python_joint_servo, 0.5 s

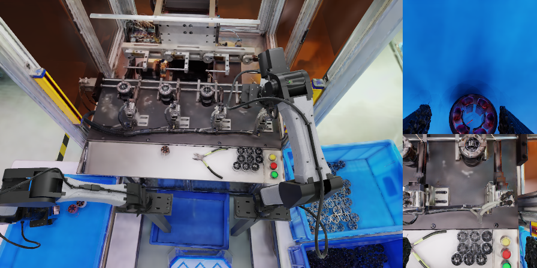R joints 15 78 100 -84 8 14, 281 -169 428, 47 0 -88, -2 -100 -1, 94. L joints 99 135 84 -44 10 -2, -35 609 33, 18 -6 -98, 97 20 17, 56. Camera -196 6 1076, 47 1 -88, 4 -100 1
right.servo_j([0.266, 1.370, 1.745, -1.460, 0.132, 0.247])
right.gripper.move(0.094)
left.servo_j([1.735, 2.356, 1.468, -0.766, 0.169, -0.034])
left.gripper.move(0.056)

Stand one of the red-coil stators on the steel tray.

left.servo_j([1.733, 2.359, 1.467, -0.775, 0.180, -0.028])
left.gripper.move(0.055)
